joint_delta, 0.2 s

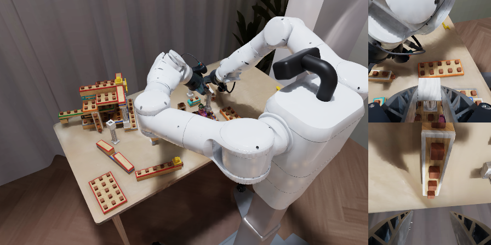R joints 13 -80 -77 -71 -5 14 18, 650 -248 85, 68 -20 -71, 27 96 0, 47. L joints 9 -68 1 -65 -44 14 -62, 471 -85 203, -15 -69 -71, -97 23 -2, 28. Camera -238 542 957, 57 -40 -71, -58 -82 0

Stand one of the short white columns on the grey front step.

R490496503513504498503501 L507490503516500492496472
